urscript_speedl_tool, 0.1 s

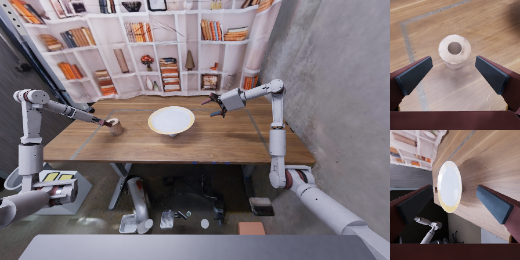R 60 377 585, -75 55 36, 58 82 -5, 76. L -505 472 588, 25 80 55, 91 0 -42, 77. Base. Head 0 42. Camera 570, 0 66 75, 100 0 0

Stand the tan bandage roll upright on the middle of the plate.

speedl(in_tool([0.000, 0.000, 0.000, 0.00, 0.00, 0.00]), a=5) # right
rq_move(1) # right
speedl(in_tool([0.001, -0.005, 0.036, 0.00, 0.00, 0.00]), a=5) # left
rq_move(2) # left
set_base([0.000, 0.000, 0.00])
set_head([0.00, 0.00])
